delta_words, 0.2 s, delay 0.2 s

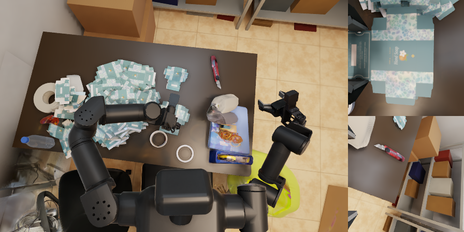R 452 1022 304, -31 57 76, 93 0 38, 107. L -33 1138 177, -3 100 -1, 97 3 -25, 80. Camera 1220, 0 98 19, 100 0 0

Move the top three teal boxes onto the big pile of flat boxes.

L left 23 up 22 away 8 tipaway 0 close 10
